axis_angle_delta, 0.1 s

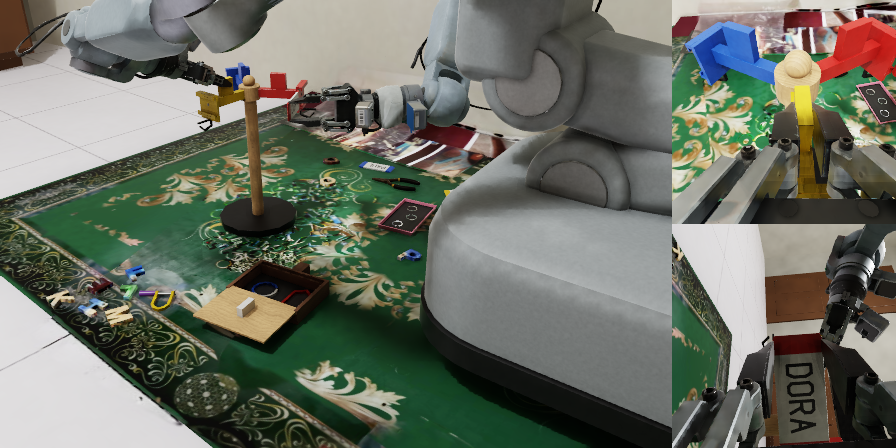R 387 84 301, 70 71 0, 2 -2 100, 35. L 549 98 331, -7 -88 -46, -100 8 -1, 10. Camera -365 993 696, 51 -71 -48, -81 -58 -1

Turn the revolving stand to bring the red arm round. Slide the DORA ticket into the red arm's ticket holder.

right position: 0.2 -0.6 0.0; rotation: -0.46 -0.88 0.10 0.1; gripper: 0.0
left position: -0.1 0.3 -0.2; rotation: 0.88 0.43 0.23 0.4; gripper: 0.0
